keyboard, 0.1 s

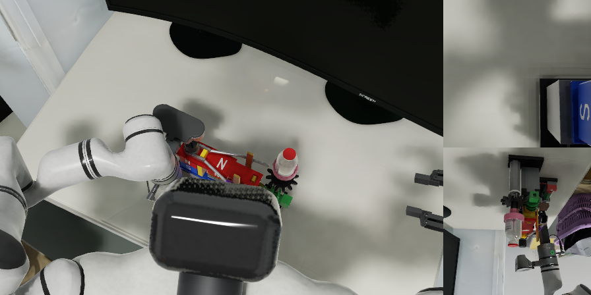R 286 639 222, -87 34 36, -37 5 -93, 46. L -92 938 336, 6 99 13, 89 0 -46, 16. Camera 981, 0 91 42, 100 0 0

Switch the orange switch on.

L> d3 s1 x16
